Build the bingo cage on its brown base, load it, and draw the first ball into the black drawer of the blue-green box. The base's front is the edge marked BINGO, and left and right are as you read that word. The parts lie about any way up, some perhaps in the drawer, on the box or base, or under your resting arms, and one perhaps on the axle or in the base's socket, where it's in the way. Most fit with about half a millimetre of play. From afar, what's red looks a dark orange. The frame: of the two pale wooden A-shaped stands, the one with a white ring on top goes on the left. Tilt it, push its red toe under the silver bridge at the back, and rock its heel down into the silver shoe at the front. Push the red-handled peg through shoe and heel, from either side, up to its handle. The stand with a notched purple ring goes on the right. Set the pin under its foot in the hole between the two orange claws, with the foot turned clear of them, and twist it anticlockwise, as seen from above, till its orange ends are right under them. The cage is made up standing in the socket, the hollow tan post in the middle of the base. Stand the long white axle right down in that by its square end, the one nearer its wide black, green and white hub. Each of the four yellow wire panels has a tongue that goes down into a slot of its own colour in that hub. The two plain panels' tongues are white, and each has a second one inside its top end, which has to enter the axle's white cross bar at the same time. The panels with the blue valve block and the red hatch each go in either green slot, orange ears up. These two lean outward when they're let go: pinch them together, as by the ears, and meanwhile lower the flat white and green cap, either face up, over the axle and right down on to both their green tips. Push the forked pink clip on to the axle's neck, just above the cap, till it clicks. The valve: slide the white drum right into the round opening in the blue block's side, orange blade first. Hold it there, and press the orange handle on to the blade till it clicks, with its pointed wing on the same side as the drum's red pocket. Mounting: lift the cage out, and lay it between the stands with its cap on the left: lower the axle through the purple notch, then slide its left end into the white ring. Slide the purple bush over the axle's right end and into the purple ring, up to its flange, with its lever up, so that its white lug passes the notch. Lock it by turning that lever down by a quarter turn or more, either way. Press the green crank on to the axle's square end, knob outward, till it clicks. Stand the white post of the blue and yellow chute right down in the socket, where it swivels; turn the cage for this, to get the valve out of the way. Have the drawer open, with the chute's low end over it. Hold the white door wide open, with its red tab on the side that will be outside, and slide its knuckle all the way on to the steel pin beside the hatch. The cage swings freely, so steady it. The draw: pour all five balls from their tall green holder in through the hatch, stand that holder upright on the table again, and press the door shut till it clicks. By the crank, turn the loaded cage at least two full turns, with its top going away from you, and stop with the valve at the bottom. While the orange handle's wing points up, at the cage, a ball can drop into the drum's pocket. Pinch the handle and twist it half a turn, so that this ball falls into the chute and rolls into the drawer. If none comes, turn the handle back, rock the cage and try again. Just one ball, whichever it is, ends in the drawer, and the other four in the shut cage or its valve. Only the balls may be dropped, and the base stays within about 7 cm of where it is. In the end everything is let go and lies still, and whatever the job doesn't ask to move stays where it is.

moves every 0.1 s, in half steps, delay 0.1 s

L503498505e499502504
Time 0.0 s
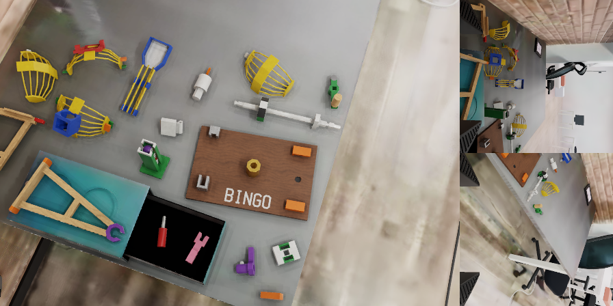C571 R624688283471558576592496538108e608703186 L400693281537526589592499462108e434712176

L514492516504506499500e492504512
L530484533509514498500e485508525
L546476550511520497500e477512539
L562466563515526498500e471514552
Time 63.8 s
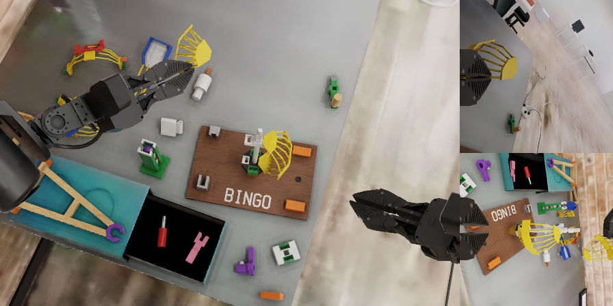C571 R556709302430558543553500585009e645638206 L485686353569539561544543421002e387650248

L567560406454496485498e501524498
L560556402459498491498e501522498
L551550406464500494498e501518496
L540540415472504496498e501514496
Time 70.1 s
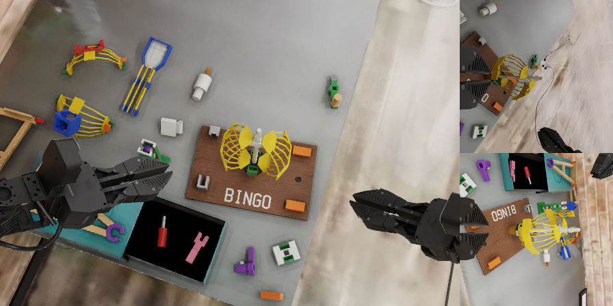C571 R556709302430558543553500585009e645638206 L474687308573556539548500412010e378648216

L497498495
hold
hold
hold
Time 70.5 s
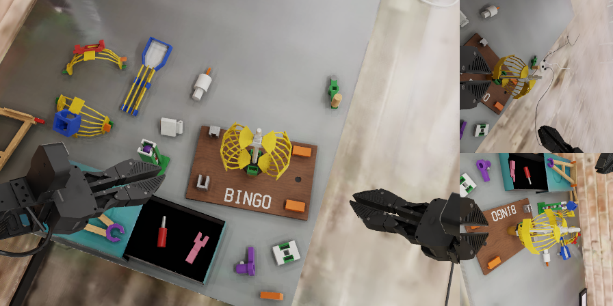C571 R556709302430558543553500585009e645638206 L472685307572556540548500412010e377648213

L498502508501498498500e499502502
L490504537499490496500e500504515
L478510579498478491500e501506535
L464520615495468488500e503510551
L445540639491458487500e507514564
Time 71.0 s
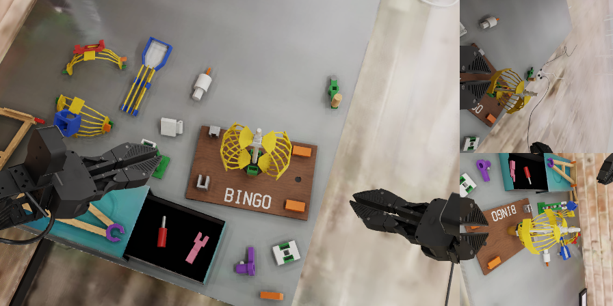C571 R556709302430558543553500585009e645638206 L470686318570553547557497418010e378649218

L428560657489450489500e511518572
L410584662488444492500e518522579
L393610657484440498500e525524584
L380628643481440503500e531526583
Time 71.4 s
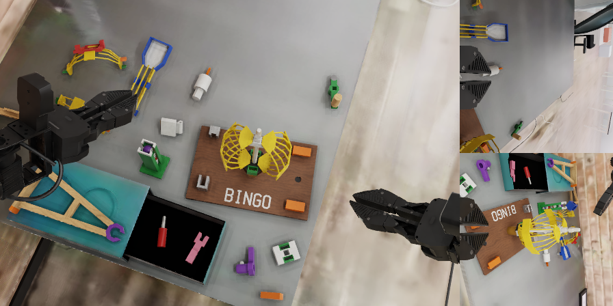C571 R556709302430558543553500585009e645638206 L454699351553553566582487445010e381652233

L369636622481440509500e536528580
L365634598484440514500e538528573
L370626572483444518500e538526564
L381608548485452519500e539524556
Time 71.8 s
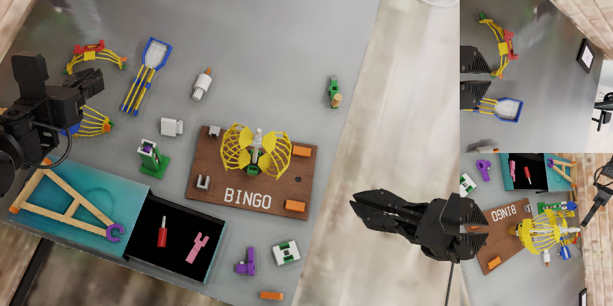C571 R556709302430558543553500585009e645638206 L428725375517564575599489487010e388658249

L398582532489462516500e533520544
L421562518492470514500e525516532
L452536508495482509500e516510519
L483514502499494504500e507504506
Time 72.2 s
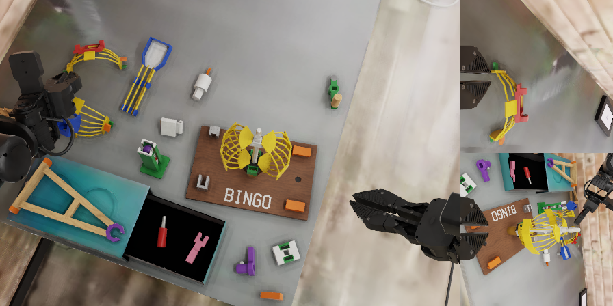C571 R556709302430558543553500585009e645638206 L410740381491570571599500512010e394661257

L492504500
hold
hold
hold
L497506503500500500516
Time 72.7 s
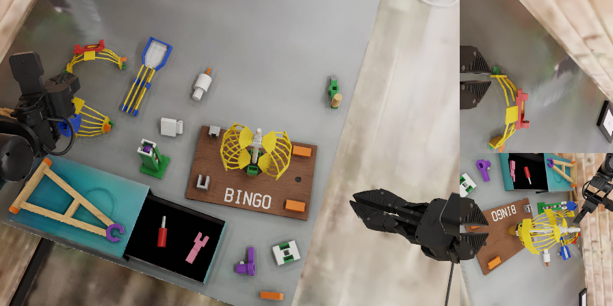C571 R556709302430558543553500585009e645638206 L409741381490570570599501514010e395662258

L498512508498500499516
L498510506498500499512
L498510506500500500505
L498512506
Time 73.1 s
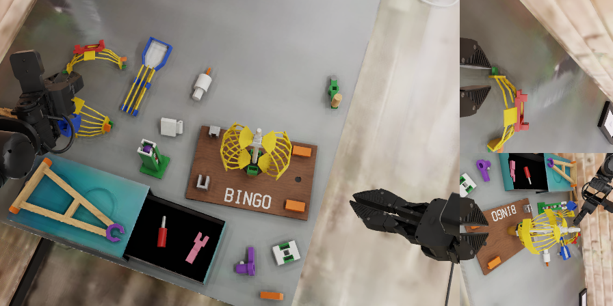C571 R556709302430558543553500585009e645638206 L409743382490570570599501514024e396662259

L500512506
L498508508
L498508506499502498500
L499506504
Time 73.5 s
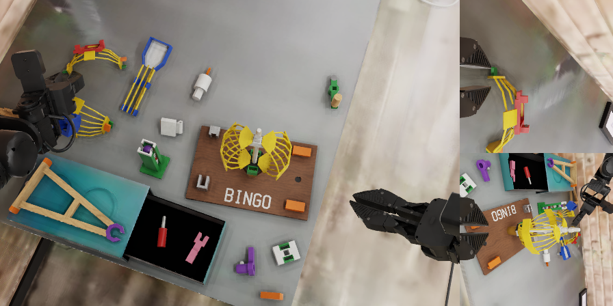C571 R556709302430558543553500585009e645638206 L409745384490571570599500514025e397663261

L497506503
L501506504
L501508504
L498508506
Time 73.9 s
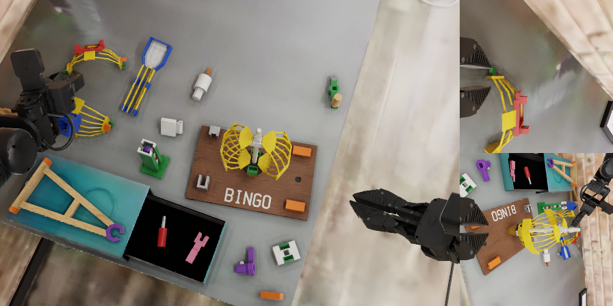C571 R556709302430558543553500585009e645638206 L408746385491571570599500513025e398664262

L498508506
L499506504
L501506504
L500506506
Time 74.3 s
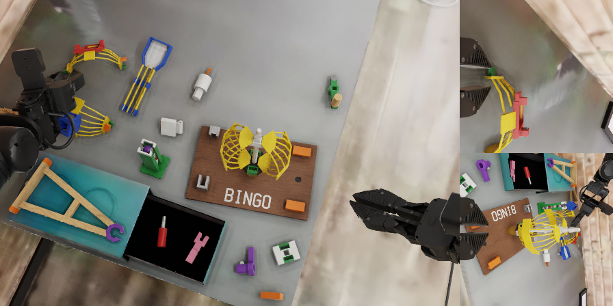C571 R556709302430558543553500585009e645638206 L408747386491571570599500513025e399664263

L500506506
L499506504
L499504502
hold
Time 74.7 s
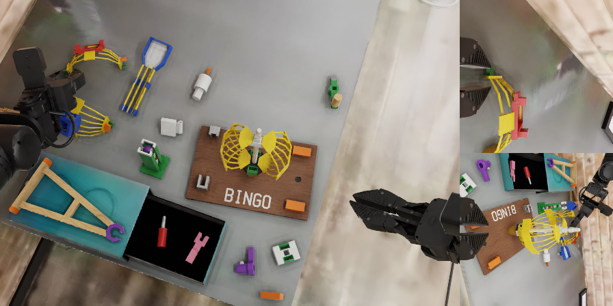C571 R556709302430558543553500585009e645638206 L408748387491571570599500513025e401665264

hold
hold
hold
L500502500500500500475
L500500500500500500475
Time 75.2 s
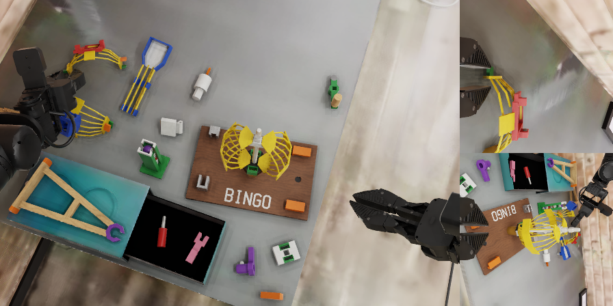C571 R556709302430558543553500585009e645638206 L408748387491571570599500513025e401665264

L500500500500500500483
hold
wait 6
L499458504e489482495
L499382502e469446483
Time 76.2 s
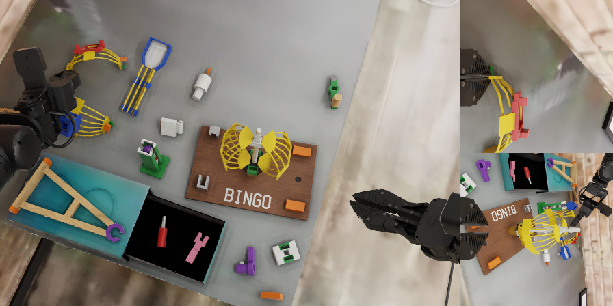C571 R556709302430558543553500585009e645638206 L408748386491572569599500513003e400664264

L500352506e465438478
L506404510e483464487
L508474502
hold
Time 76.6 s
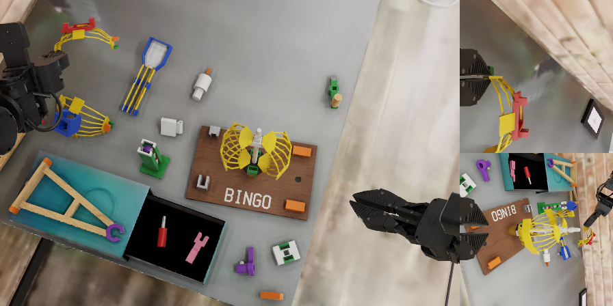C571 R556709302430558543553500585009e645638206 L408728387491571570599500513003e396656261

hold
hold
L519502497499502496497e499502498
L575504490498510483497e497510495
L650502475499522465497e494520490
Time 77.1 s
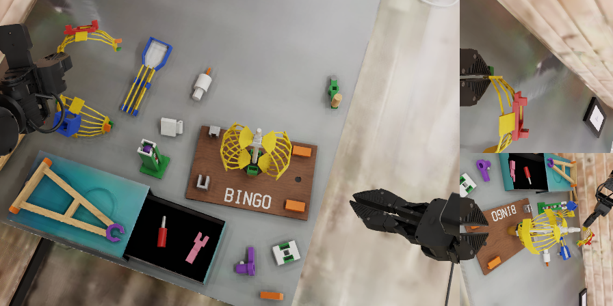C571 R556709302430558543553500585009e645638206 L412729386494572570599497512003e396657260

L711484456498534446497e492528483
L744454434499540435497e491534481
L750412411502542432497e490536475
L742376388503544430497e487534472
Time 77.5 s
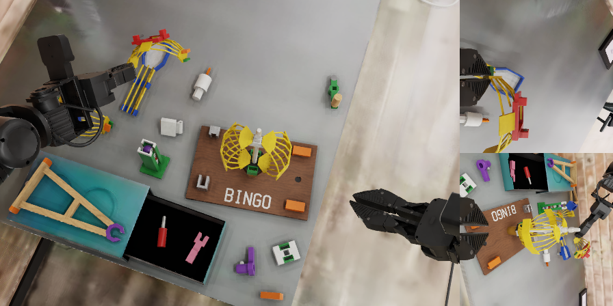C571 R556709302430558543553500585009e645638206 L455723375539566565590458488003e394662257

L713346372504546431497e488532470
L672330365507544436497e488528468
L628336365507538444497e488524468
L592354378506532454497e489518472
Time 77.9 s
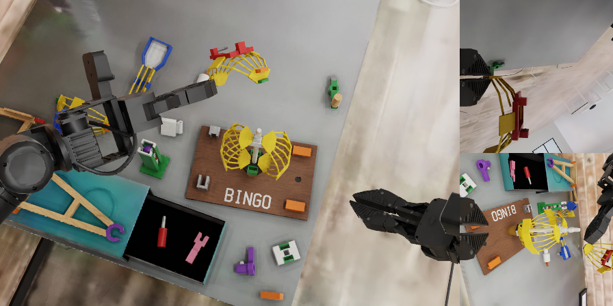C571 R556709302430558543553500585009e645638206 L496691349582534546553423463003e392668251

L560388400505526466497e491514479
L529434440503514480497e495508486
L508474477502504492497e498502493
L501494496
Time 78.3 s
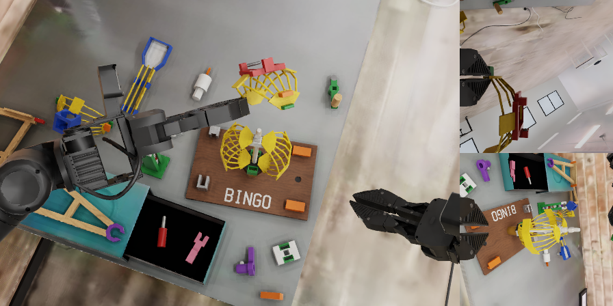C571 R556709302430558543553500585009e645638206 L507672332593515534530416455003e390671247

hold
hold
hold
R500500500500500500540
R500500500500500500540
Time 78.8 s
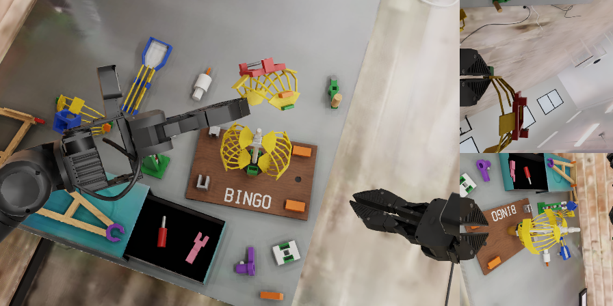C571 R556709302430558543553500585014e645638206 L507672332593514534529416455003e390671247

R500500500500500500540
R500500500500500500536
R500500500500500500524
R500500500500500500514
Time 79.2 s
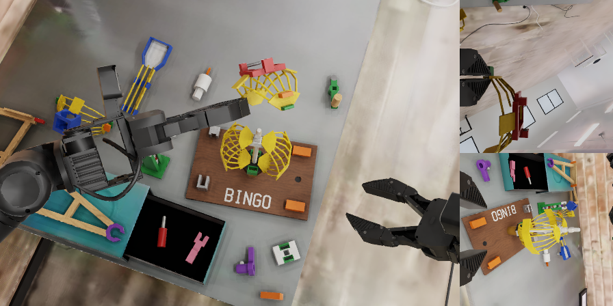C571 R556709302430558543553500585063e645638206 L507672332593514534529416455003e390671247

R500500500500500500505
hold
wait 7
R493492504504498501500e501502502
R473468513514488502500e501510511
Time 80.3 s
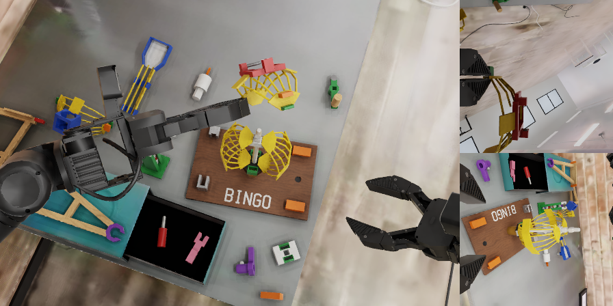C571 R556709302430557543552500585072e645638206 L507672332593514534529416455003e390671247

R447436521529474502500e503520526
R423404524541460501500e503526540
R406382518551448497500e503528557
R398370503562440492500e500524568
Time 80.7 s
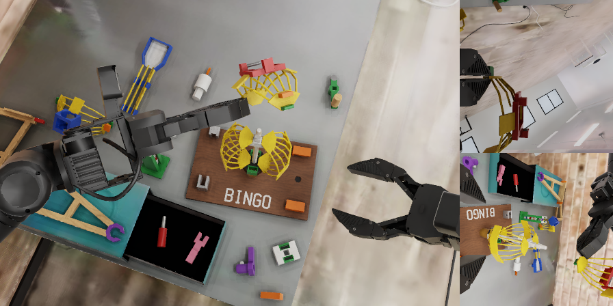C571 R544695305421548538532480593072e645642212 L507672332593514534529416455003e390671247

R397370484571432484500e495516579
R405382468576428473500e490502589
R419398461581430462500e483486593
R438420460584434452500e478468589
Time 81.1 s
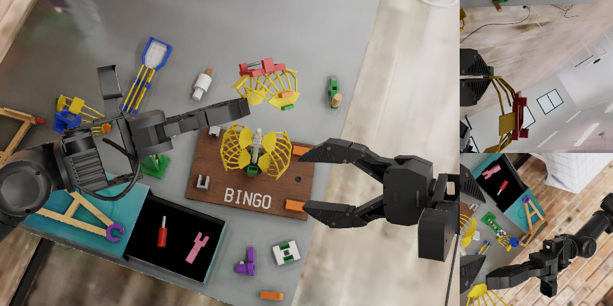C571 R524672301414548519480435574072e644643228 L507672332593514534529416455003e390671247

R460440472588438445500e471448583
R481452495587448439500e467434574
R499454518586460434500e462424562
R513448537584468436500e462420548
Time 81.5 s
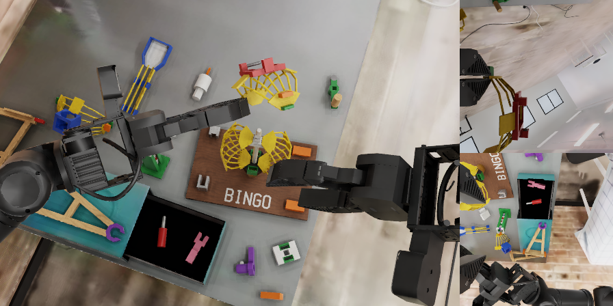C571 R518662297433571522430430510072e638634244 L507672332593514534529416455003e390671247

R520438549578478441500e462420531
R523432552571488447500e464424519
R521432545558494456500e468436510
R516442533542496468500e476452504
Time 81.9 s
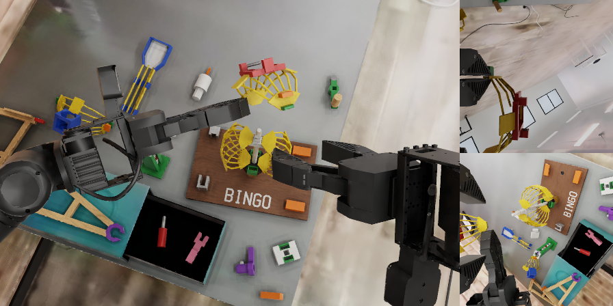C571 R523652305457575551410466473072e632620250 L507672332593514534529416454003e390671247

R507460519526498482500e485470500
R502482507510500494500e494488498
R499496502
hold
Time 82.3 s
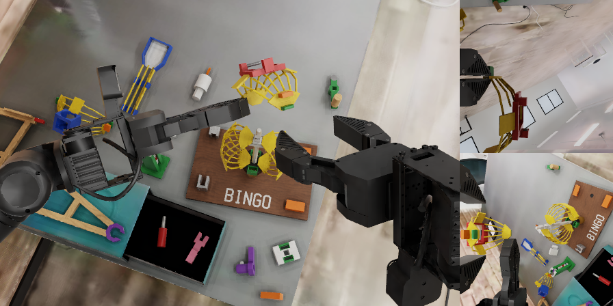C571 R525644310467569565407486467072e628614251 L507672332593514534529416454003e390671247

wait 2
R485496525e486488513
R457494580e452464539
R442500621e426450552
R458508607e435458542
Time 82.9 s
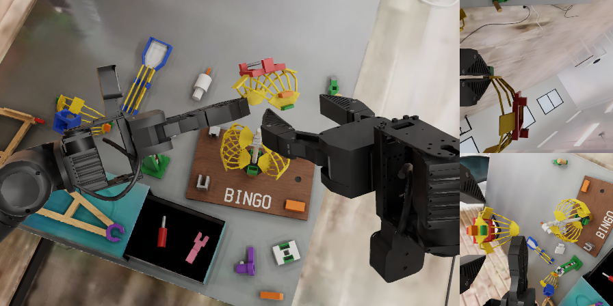C571 R519643321466568565407486466072e623610255 L507672332593514534529416454003e390671247

R486506552e468482518
R499502512
hold
hold
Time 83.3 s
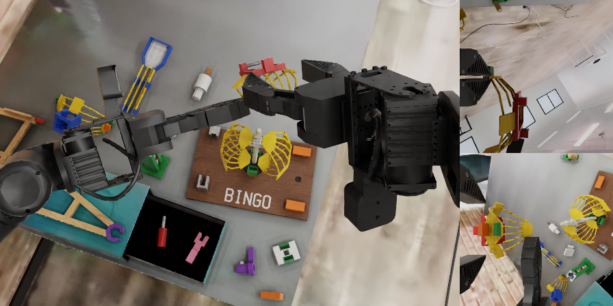C571 R516644331467569565407486467072e616606260 L507672332593514534529416454003e390671247

hold
R497502503502498499500
R493506509
R494508507
R496508507
R496508507
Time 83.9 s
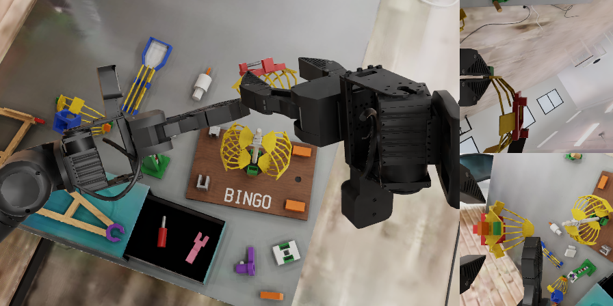C571 R515645332467568565407487466072e615606260 L507672332593514534529416454003e390671247

R496510507
R496510507
R496508507
R496508505
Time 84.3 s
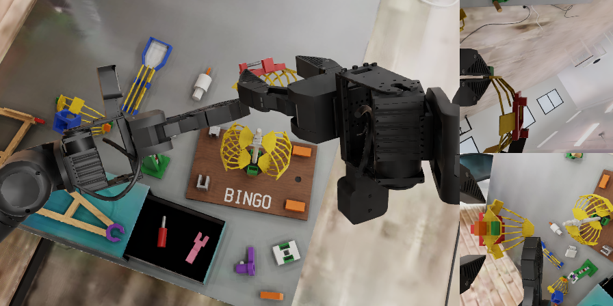C571 R514646333467568565407487466072e615606261 L507672332593514534529416454003e390671247

R499506504
R499506504
R499504504
R497506503
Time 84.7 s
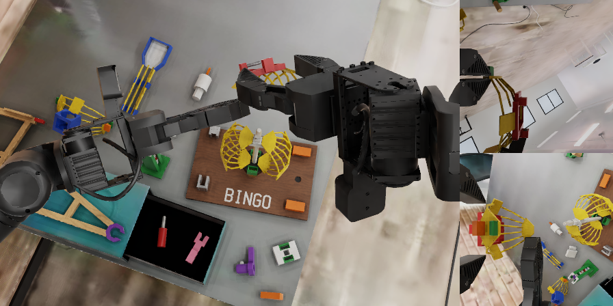C571 R514647334467568565407487466072e614606262 L507672332593514534529416454003e390671247

R496506505
R497506503
R499506504
R499506504
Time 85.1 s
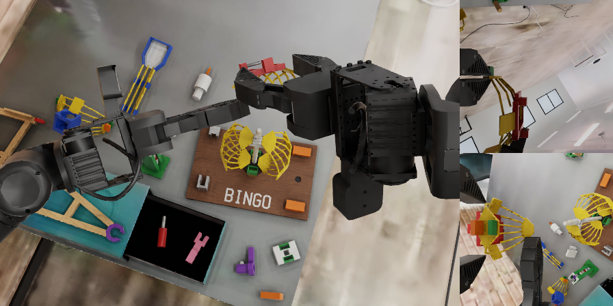C571 R513648335467568565407487466072e614606262 L507672332593514534529416454003e390671247

R499506504
R499506504
R496506505
R496506505
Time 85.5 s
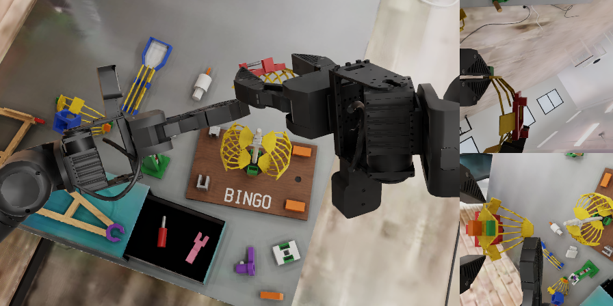C571 R513648335467568565407487466072e614606263 L507672332593514534529416454003e390671247

R499506504
R499506504
R499504502
hold
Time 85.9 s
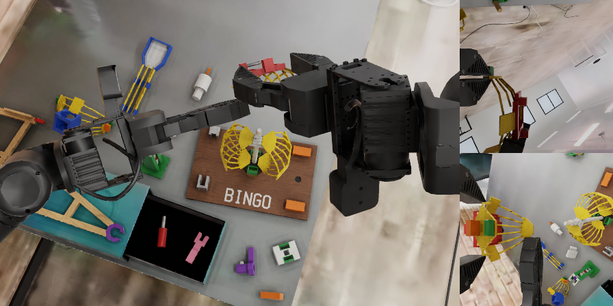C571 R513649336467568565407487466072e613607263 L507672332593514534529416454003e390671247

hold
hold
R500502500500500500460
R500502500500500500460
R500500500500500500460
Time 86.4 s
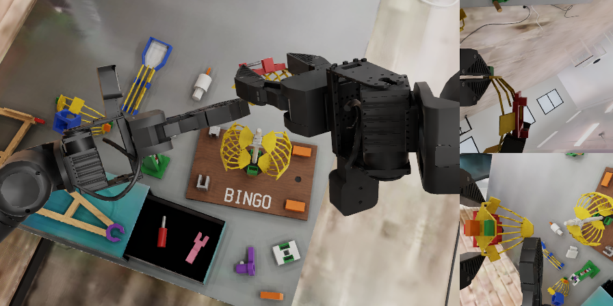C571 R513649336467568566407487466057e613607263 L507672332593514534529416454003e390671247

R500502500500500500460
R500502500500500500460
R500500500500500500460
hold
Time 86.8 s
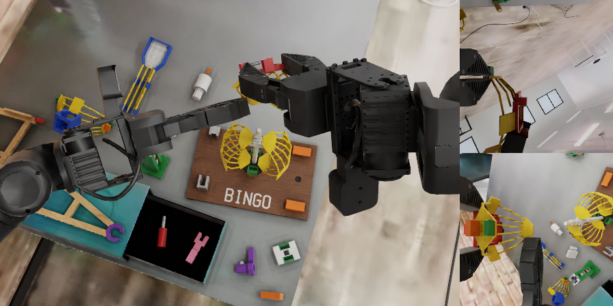C571 R513649336467568566407487466050e613607263 L507672332593514534529416454003e390671247

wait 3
L500500500500500500514
L500500500500500500513
L500500500500500500510
hold
hold
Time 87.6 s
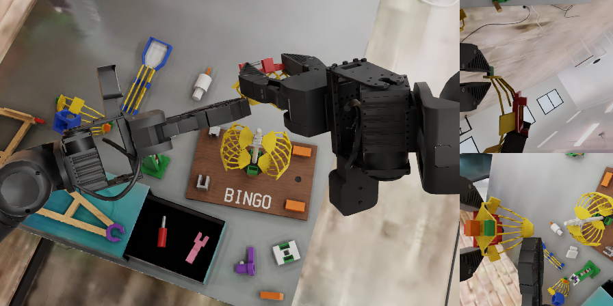C571 R513649336467568566407487466050e613607263 L507672332593514534529416454014e390671247

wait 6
L483498495e491492489
L451492482e474474466
L443492480e471470461
L472498490e487484480
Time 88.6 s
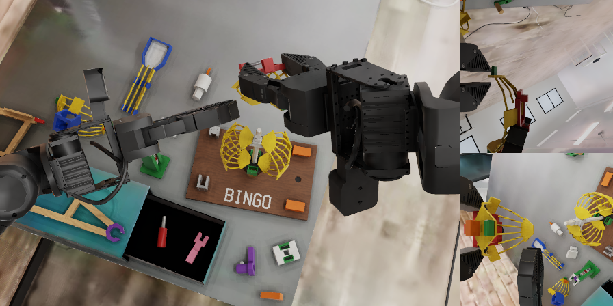C571 R513649336467568566407487466050e613607263 L501671330593513534529416454015e387668243

L495502496
hold
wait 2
L496510501499500502500e499500498
L475530508504494509500e492494483
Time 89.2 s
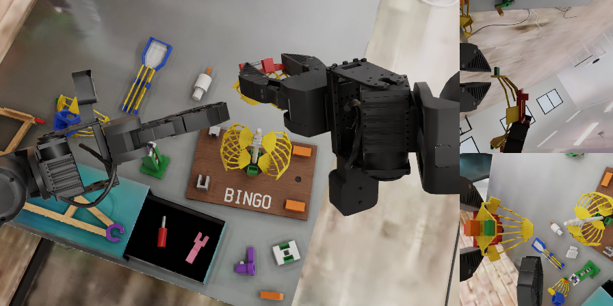C571 R513649336467568566407487466050e613607263 L499670329593514534529416454015e385666240

L449558513509484519500e483486464
L426576513513478527500e475476448
L414588503515480535500e473464439
L405590493519482543500e474448437
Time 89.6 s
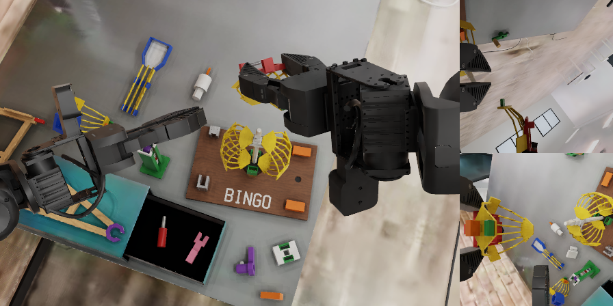C571 R513649336467568566407487466050e613607263 L487683332585525546547426452015e382662233

L406582478525488546500e478434436
L419574461526496551500e484422444
L440562446526504551500e494414455
L467548433524516548500e502402471
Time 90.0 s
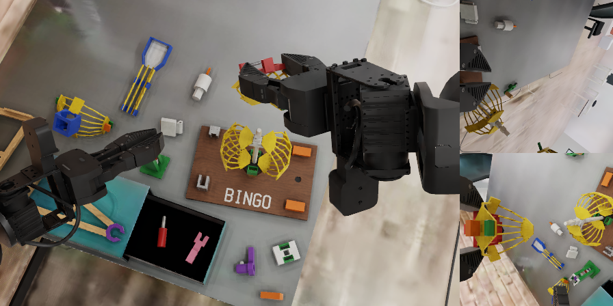C571 R513649336467568566407487466050e613607263 L468698327569542559572458445015e378648221

L495542420519526543500e509404490
L513534416517530536500e516410502
L528528414514532531500e520422512
L532524420508532523500e519436515
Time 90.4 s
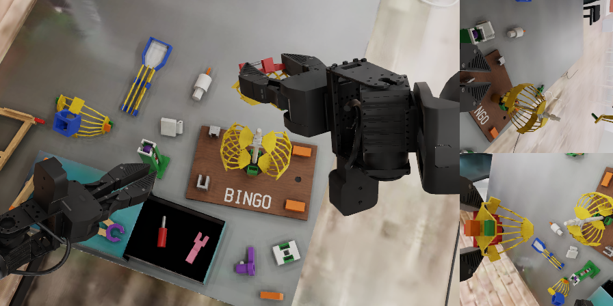C571 R513649336467568566407487466050e613607263 L467706312565553554568491427015e380630218

L530516436505526514500e516454517
L519510460502516509500e511474511
L509504482501506504500e505490505
L503500497
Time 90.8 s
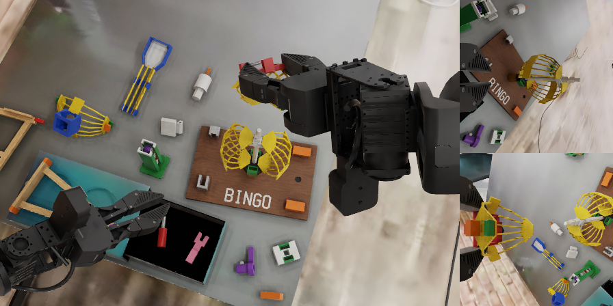C571 R513649336467568566407487466050e613607263 L471708301568558546556500417015e383621220

hold
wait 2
R500506506498502499490e496502505
R505522520490510499490e485508517
R508546538480518497490e470514535
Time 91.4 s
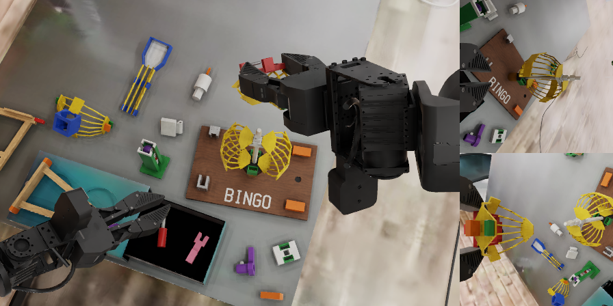C571 R513650337468569565406487468050e612607264 L471709301567558546556500417015e383621221

R512568549472526495490e453522549
R512588549465530492490e440534558
R509604544461532491490e433544563
R506614533457530490490e428552559
